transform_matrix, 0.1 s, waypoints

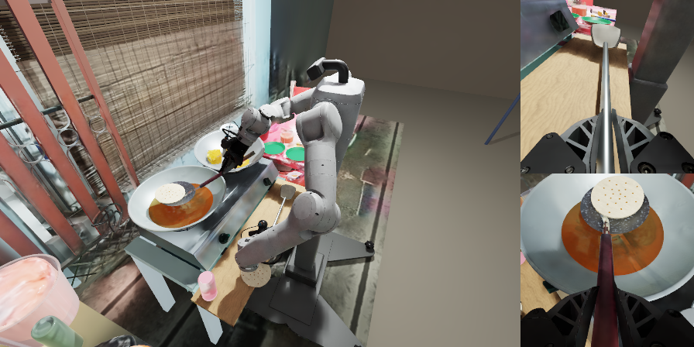R 353 264 484, 41 45 -79, 73 -69 -2, 20. L 111 266 247, -2 -89 -45, -98 -7 18, 12. Camera -119 907 1103, 33 -71 -62, -91 -42 0
right matrix: 0.553 0.726 0.409 0.353 0.570 -0.687 0.450 0.264 0.608 -0.016 -0.794 0.484; gripper: 0.020
left matrix: 0.196 -0.981 -0.018 0.111 -0.440 -0.071 -0.895 0.266 0.876 0.183 -0.446 0.247; gripper: 0.012

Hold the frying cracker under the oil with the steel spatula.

right matrix: 0.553 0.726 0.408 0.353 0.571 -0.687 0.449 0.264 0.607 -0.016 -0.795 0.485; gripper: 0.000
left matrix: 0.193 -0.981 -0.015 0.111 -0.437 -0.072 -0.896 0.266 0.878 0.179 -0.443 0.233; gripper: 0.000
